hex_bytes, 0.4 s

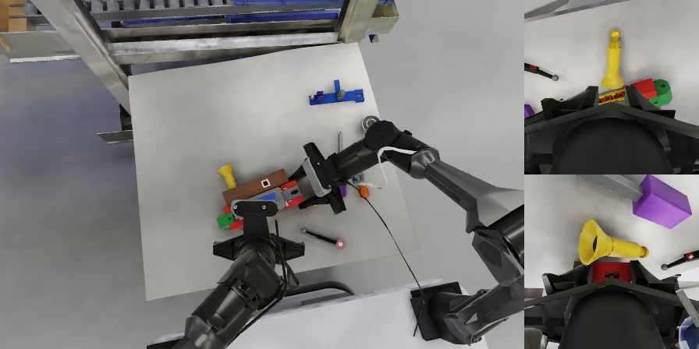R 88 729 166, -66 70 -27, 38 -1 -93, 50. L 2 675 58, 4 95 32, -100 4 1, 31. Camera 750, 1 96 27, 100 -1 0

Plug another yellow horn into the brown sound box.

800800800800800800E8B83F7F78A57EE81281BA3E
